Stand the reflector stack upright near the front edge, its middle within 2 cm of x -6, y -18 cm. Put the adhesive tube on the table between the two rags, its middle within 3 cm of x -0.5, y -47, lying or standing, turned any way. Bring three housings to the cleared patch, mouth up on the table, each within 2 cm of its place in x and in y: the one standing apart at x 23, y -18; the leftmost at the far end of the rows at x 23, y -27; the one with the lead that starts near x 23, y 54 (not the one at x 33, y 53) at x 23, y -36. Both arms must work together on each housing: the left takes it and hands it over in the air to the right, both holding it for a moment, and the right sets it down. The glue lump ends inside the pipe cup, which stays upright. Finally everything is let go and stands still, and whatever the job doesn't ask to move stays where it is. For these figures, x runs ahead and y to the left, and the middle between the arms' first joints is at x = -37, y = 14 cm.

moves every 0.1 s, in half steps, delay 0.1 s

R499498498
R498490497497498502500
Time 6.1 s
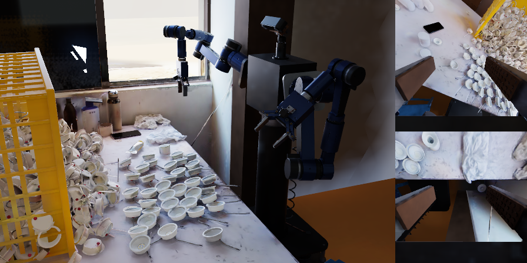C520 R480648784502600498466502594076 L551623555428565475439459569075

R494480495495496506500
R488472494493496508500
R484462492493494511500
R481452489490494513500
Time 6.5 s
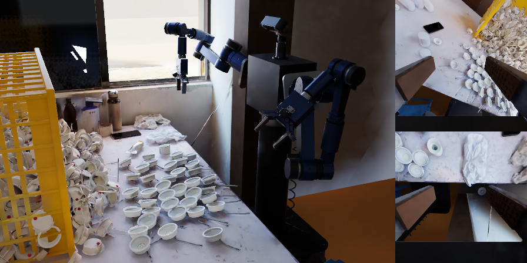C520 R477643784497600495464504593076 L551623555428565475439459568075

R479444489487494515500
R480436490485492519500
R480428490482490522500
R483422491480490523500
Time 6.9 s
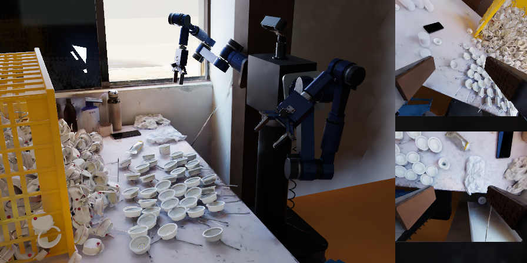C520 R472631782484598484459508591076 L551623555428565475439459568075

R487420493480490523500
R491414495480488526500
R495412496478486527500
R502412499474486528500
